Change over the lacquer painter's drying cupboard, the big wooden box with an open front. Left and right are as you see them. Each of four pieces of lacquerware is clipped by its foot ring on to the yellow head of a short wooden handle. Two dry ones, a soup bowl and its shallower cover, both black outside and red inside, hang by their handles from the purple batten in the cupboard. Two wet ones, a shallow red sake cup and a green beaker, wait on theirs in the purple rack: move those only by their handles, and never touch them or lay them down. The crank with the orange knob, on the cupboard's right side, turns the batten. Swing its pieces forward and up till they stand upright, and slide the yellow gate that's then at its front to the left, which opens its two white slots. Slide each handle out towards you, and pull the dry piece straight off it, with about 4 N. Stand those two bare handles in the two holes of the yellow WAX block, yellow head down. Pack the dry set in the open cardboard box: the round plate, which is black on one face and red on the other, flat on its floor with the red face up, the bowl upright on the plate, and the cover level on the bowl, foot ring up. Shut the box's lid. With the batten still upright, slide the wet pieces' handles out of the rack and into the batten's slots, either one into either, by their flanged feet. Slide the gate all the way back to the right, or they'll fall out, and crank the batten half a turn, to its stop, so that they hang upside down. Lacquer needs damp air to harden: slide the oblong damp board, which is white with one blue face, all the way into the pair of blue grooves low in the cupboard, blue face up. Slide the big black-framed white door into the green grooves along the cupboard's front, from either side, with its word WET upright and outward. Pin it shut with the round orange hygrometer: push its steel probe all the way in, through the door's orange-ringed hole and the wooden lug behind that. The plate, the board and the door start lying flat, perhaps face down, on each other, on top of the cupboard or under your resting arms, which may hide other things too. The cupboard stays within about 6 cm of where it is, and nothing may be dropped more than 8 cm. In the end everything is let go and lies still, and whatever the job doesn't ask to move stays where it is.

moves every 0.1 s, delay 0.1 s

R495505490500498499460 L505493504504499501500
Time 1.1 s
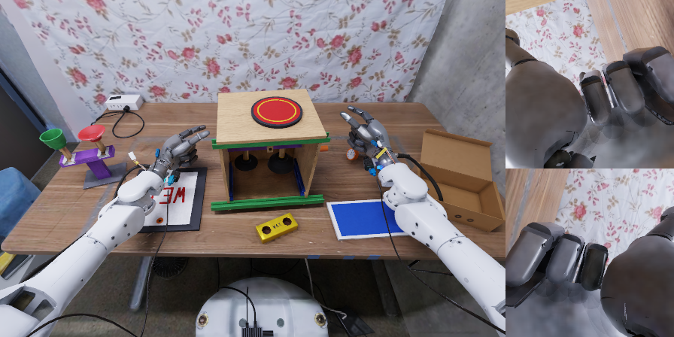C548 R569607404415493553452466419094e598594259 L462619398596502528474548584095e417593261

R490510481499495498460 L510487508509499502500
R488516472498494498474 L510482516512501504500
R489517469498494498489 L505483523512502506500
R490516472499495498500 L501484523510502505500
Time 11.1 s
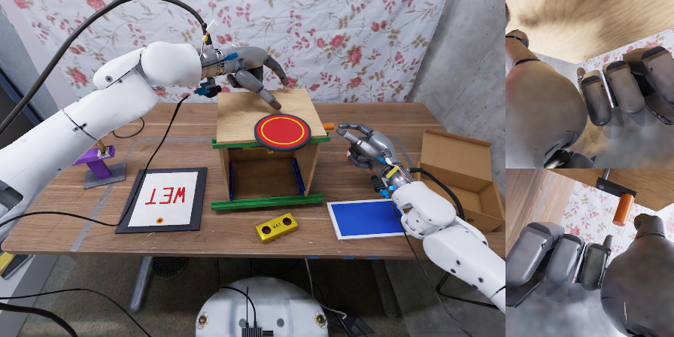C548 R560601378410500543459468414038e610588237 L513575382547588495525493597080e405565290

R515505493511499488500 L500474505508501501500
R514505494512499487500 L499475504514502503500
R510506495512500487500 L497476499518503504500
R508508496511501486500 L495477496519502504500
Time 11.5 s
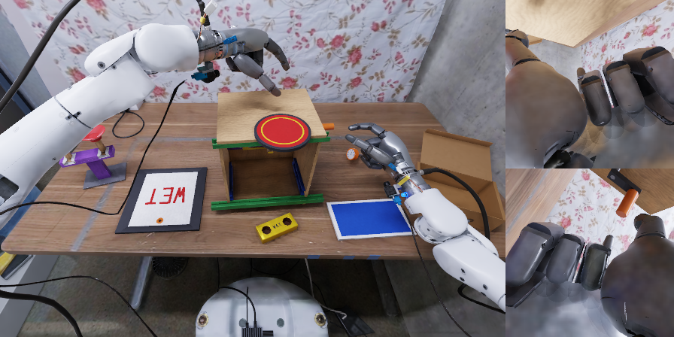C548 R565602375410508542457491410038e610588238 L513567383544590505527482595080e404562291

R504512497509502485511 L492479492519502505500
R503514497507504484511 L491482489518502505500
R501519496502505484505 L490484487519501505500
R502522495499506484500 L489486484519501506500
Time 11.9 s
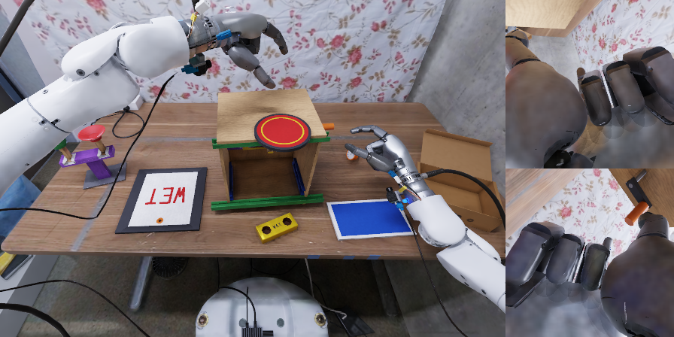C548 R566607373415524547455512412048e610588239 L510559381537588529531459586080e399559286

R504525492494507485500 L487489480518502507500
R506526490490508487500 L486491479518501507500
R508526487487508488500 L485495477518500507460
R509524486486507490500 L485498474517501507460
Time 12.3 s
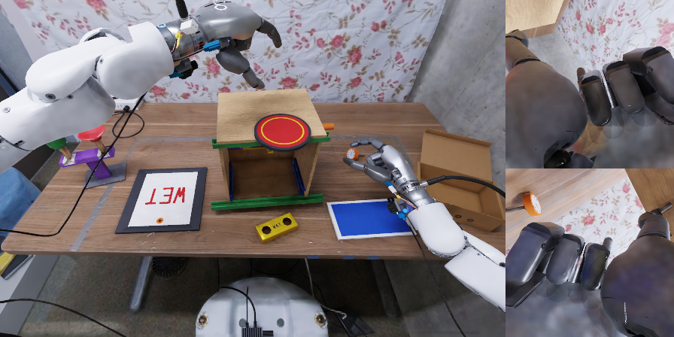C548 R568618370428545552448513416048e613584232 L504554374529581551537441572067e391555276

R510522485485506491500 L483501473517500508482
R510522485484505492500 L483503473517500508500
R510520484483504493500 L484507471516500509500e485472462
R510519484483504494500 L483511471516499509500e489464464
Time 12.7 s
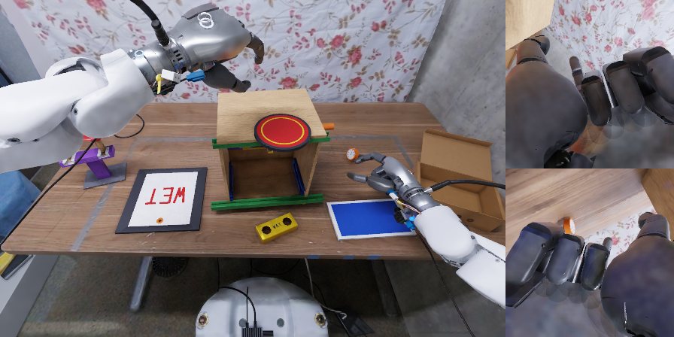C548 R572627366438563547442504418048e617579225 L498553365522569568542430557035e384547264

R511518484483504494500 L483514469516500509500
R510518484482503494500 L484518468515500510500
R510516485483502495500 L481519467518499511500e502538442
R509514485483501495500 L477521463521499513500e506553428
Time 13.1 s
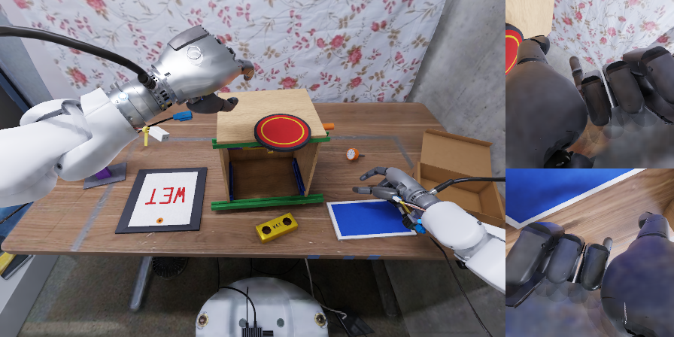C548 R577637358447580529437486424048e621574225 L492557355514553583552425540035e381540249

R506506493490501497500 L478519474512497508500e507543442
R504502497494501498500 L479519480508497505500e508525452
R504507493492501498500 L483516478513499508500
R503505495494500498500 L490514482507499505500
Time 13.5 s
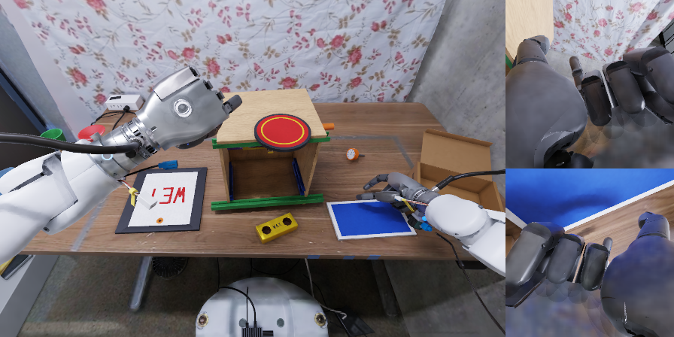C548 R580641354451586517435477428048e623571229 L485563344506535593562426524035e384553229

L489516483507499505500
L487516479513499508500
L489517484507499505500
L489519484507499506500
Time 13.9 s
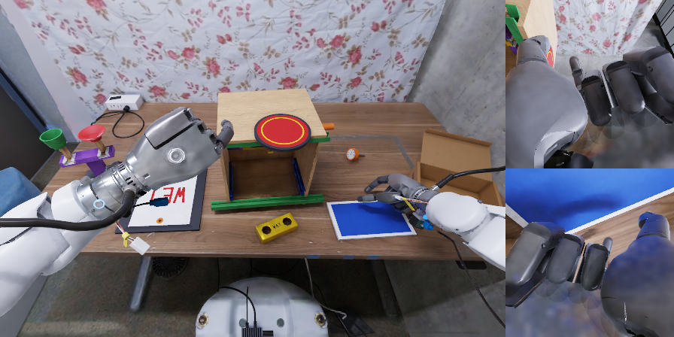C548 R581641353452587514435475428048e624570230 L481570337502522598570430514035e387556216

L486520480513499510500
L489519485507499506500
L489520486507499506500
L488521482513500509500
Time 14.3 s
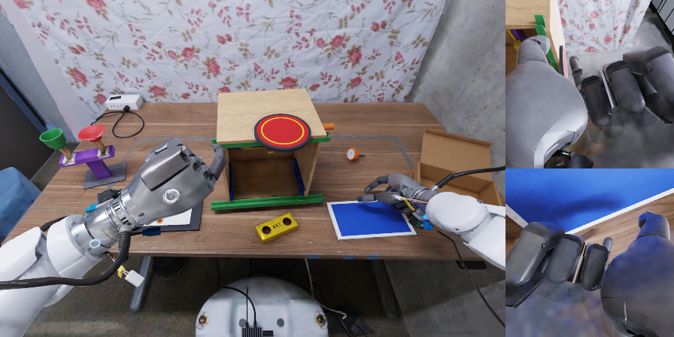C548 R581641353452587514435475428048e624570231 L477576331500511599576435507035e389556209

L490519487507500506500
L490519488506500506500
L488519484512500510500
L485527483513500512500
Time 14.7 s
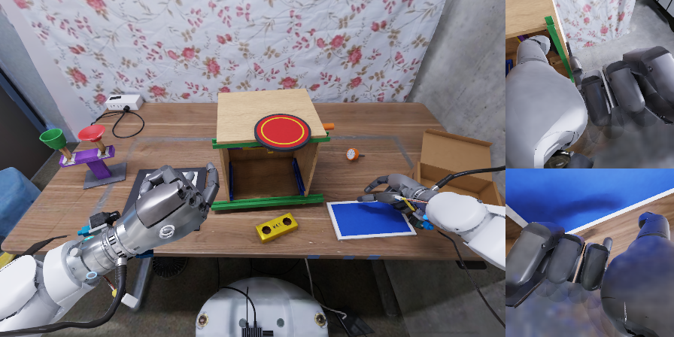C548 R581641353452587514435475428048e624570231 L473582325500495600583444497035e392557203

L486525486511500511500
L490517491507500507500
L492512493507500506500
L493510494507501507500
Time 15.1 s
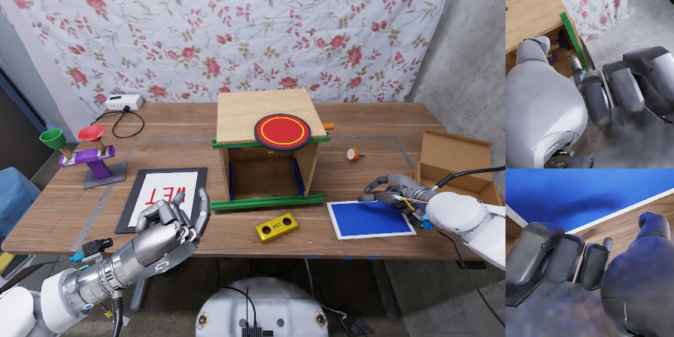C548 R581641353452587514435475428048e624570231 L468591319502481598590459490035e396560199

L493510495506501506500
L495507496505501505500
L496505498504500504500
L497504498504500503500
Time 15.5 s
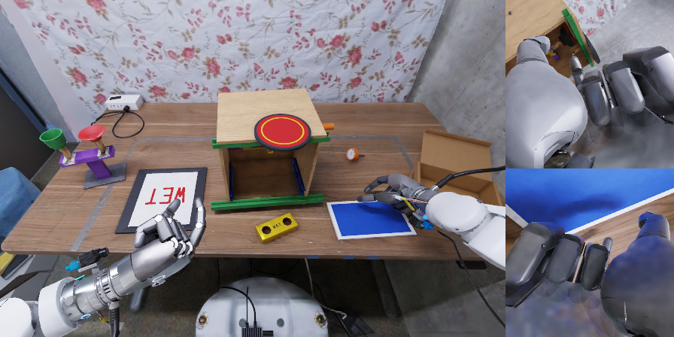C548 R581641353452587514435475428048e624570231 L466595317506472596594468485035e398562198

L496504497504501503500
L496505497504501504500
L496505498504501504500
L497502499503500502500
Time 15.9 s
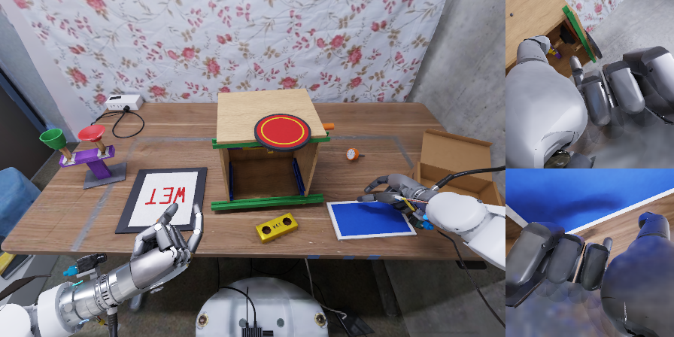C548 R581641353452587514435475428048e624570231 L465598316508467594595474483035e399564198

hold
hold
hold
hold
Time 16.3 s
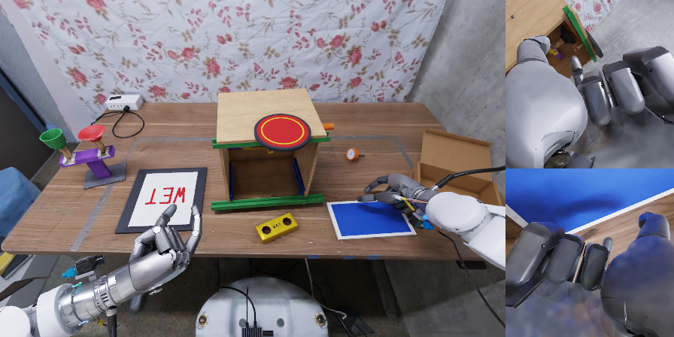C548 R581641353452587514435475428048e624570230 L464598315508466594595476483035e400564198

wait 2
R501507498
R501514495
R501517495
R500516496
R501510496
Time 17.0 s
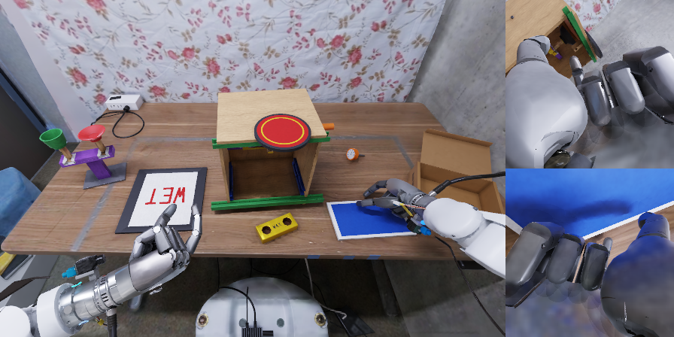C548 R581646352452587513435475428048e623571230 L464598315508466594595476483035e400564198

R501504495
R501502483
R500501472
R499502468
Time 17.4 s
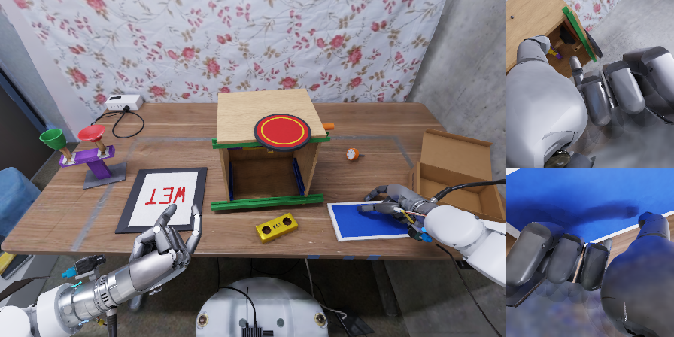C548 R581648347452587514435476428048e623570226 L464598315508466594595476482035e400564198

R499501471
R500501473
R500501477
R501501485
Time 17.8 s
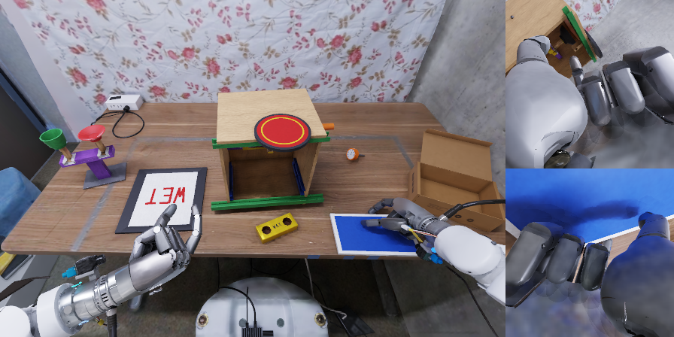C548 R581648337452587514435475428048e623566217 L464598315508466594595476482035e400564198

R501501487
R501501488
R500501488
R500501491
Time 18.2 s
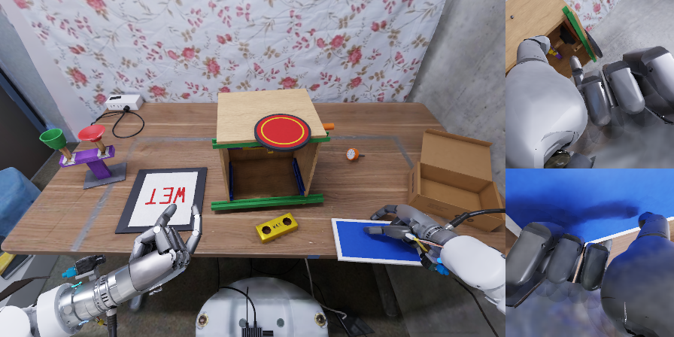C548 R581648332452587514435475428048e623564213 L464598315508466594595476482035e400564198

R500501492
R500501492
R500501491
R500501491
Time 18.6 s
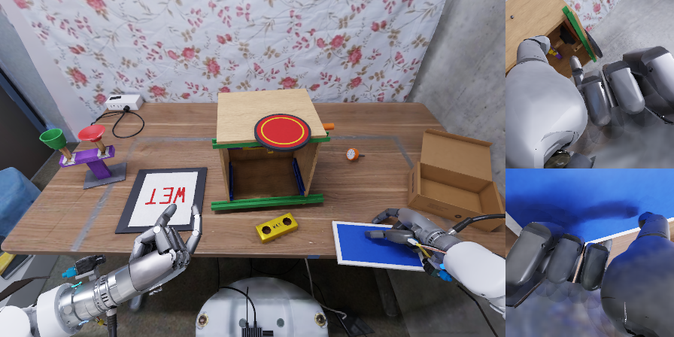C548 R581648329452587514435476428048e623563211 L464598315508466594595476482035e400564198

R500501493
R501501496
R501501498
hold
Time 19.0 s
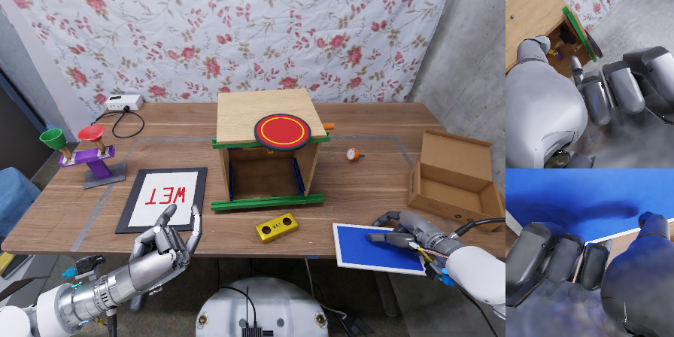C548 R581648328452587514435475428048e622562209 L464598315508466594595476482035e400564198

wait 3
R500498501
R499495503
R499490506
R499486510
R500480510
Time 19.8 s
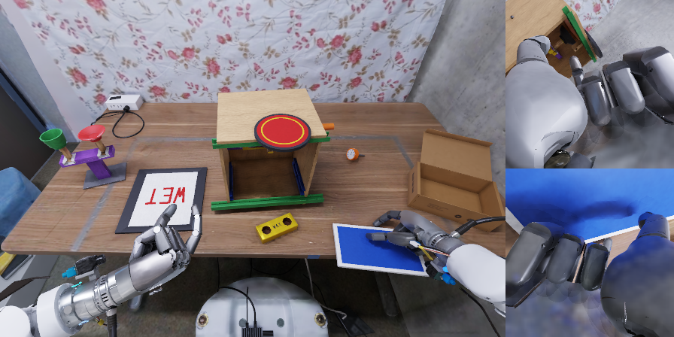C548 R581646328452587513435474429048e622562209 L464598315508466594595476482035e400564198

R500476509
R502478502498504504500
R504483496495508509500
R510486485494510511500
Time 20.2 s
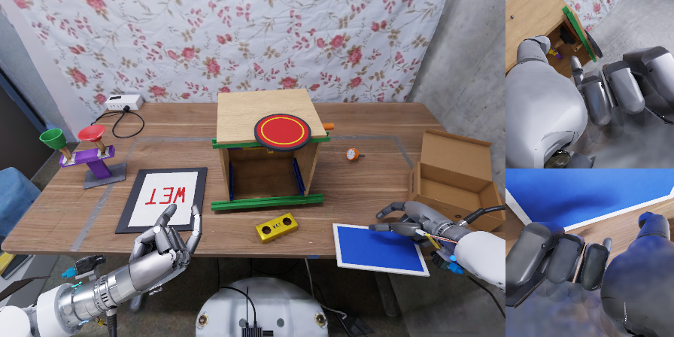C548 R581640330450586513434472431048e623561209 L464598315508466594595476482035e400564198

R514486478494510512500
R518491471493510512500
R520493470494510511500
R515495479496507507500
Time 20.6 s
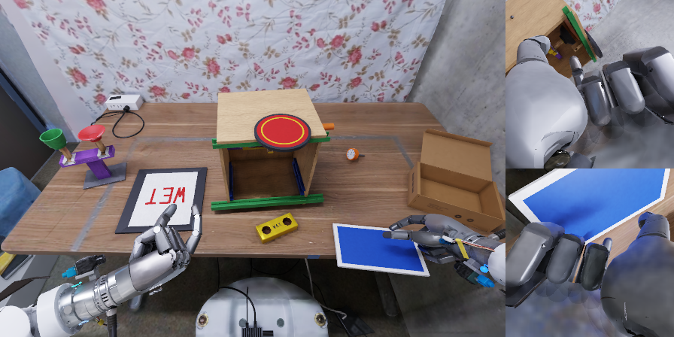C548 R586636319435575512432450446048e617560197 L464598315508466594595476482035e400564198

R515497479496506507491
R516498474495508509491
R517501477496507507500
R518502478496507508500
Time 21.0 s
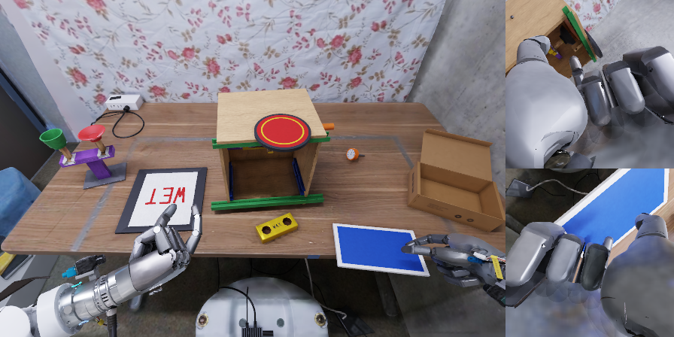C548 R591635309428568514434439457042e612556188 L464598315508466594595476482035e400564198

R519504474494509512500
R517504481496507507500
R517505485496507507500
R515506482495509512500
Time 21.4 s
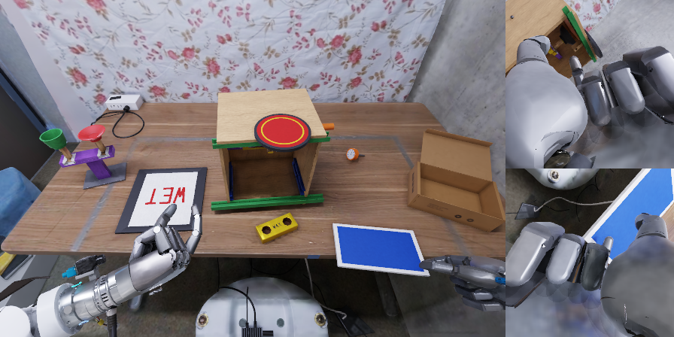C548 R597637301422560517438429467042e608554183 L464598315508466594595476482035e400564198

R520512481494512513500
R520513485494512512500
R516513492494512513500
R515513496495512513500
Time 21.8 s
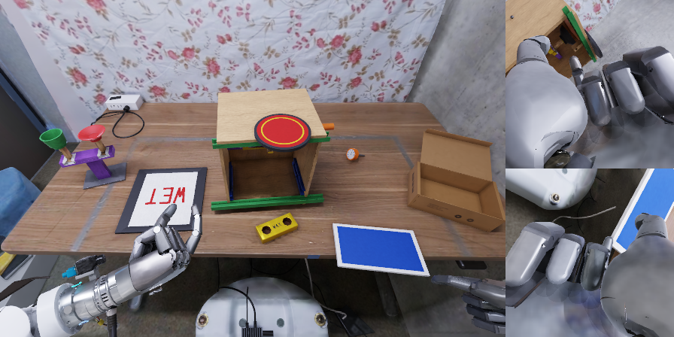C548 R603641293414545525451415484042e605556182 L464598315508466594595476482035e400564198

R512514501496512513500
R509514503496512512500
R504508503498507508500
R502506505498507507500
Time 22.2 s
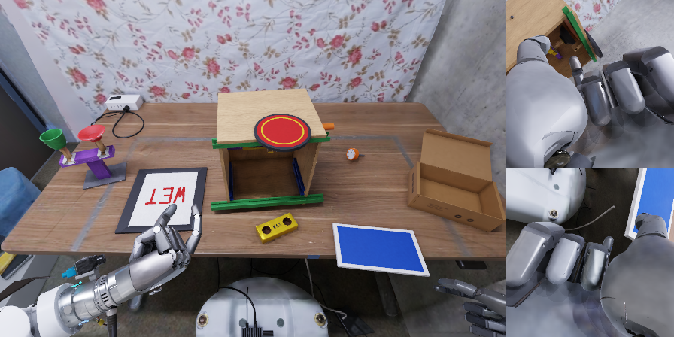C548 R607646292413532537465407496042e604562185 L464598315508466594595476482035e400564198

R501507506498509508500
R501508506498508507500
R499507506498509508500
R498505506498510509500
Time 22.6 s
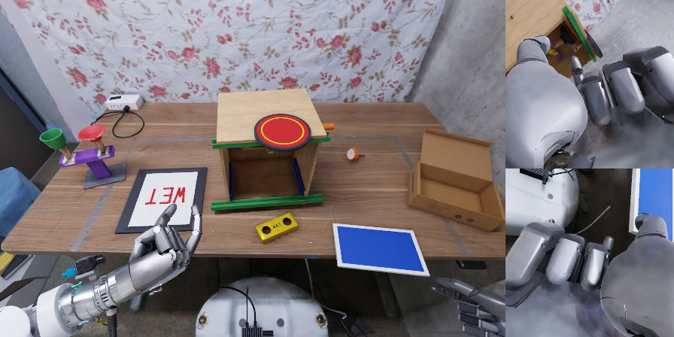C548 R607649294414524546475403503042e603566186 L464598315508466594595476482035e400564198

R498504505499509507500
R499503504499508506500
R497502503499508506500
R499501503500505503500
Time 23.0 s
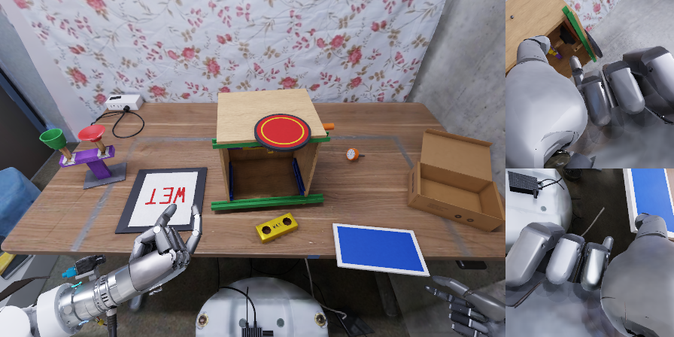C548 R606651295419516556487401508042e599571187 L464598315508466594595476482035e400564198

R501500503
R501499503
R501499502
R501499502
R501499502
R501499502
R501499502
R500499502
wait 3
R496498509
R493497515
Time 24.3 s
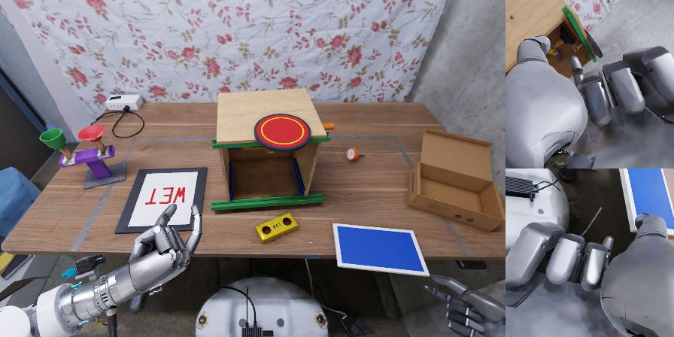C548 R606651295420514558488401508042e597572187 L464598315508466594595476482035e400564198

R491496517
R494498510
R495499507500500501490
R496501507500500501490
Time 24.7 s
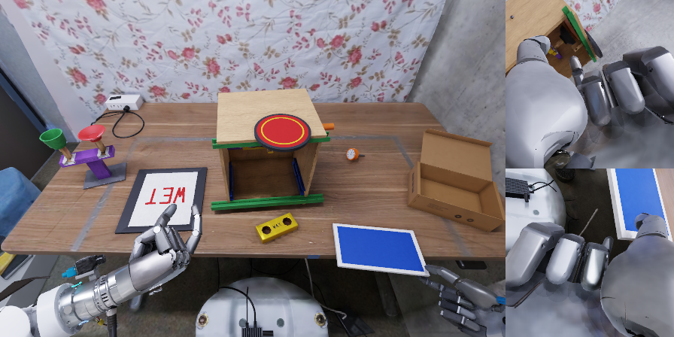C548 R604650301420514559488401508038e597575190 L464598315508466594595476482035e400564198

R495500508
R495501507e506499503
R497501504e507496501
R498502503499500500485
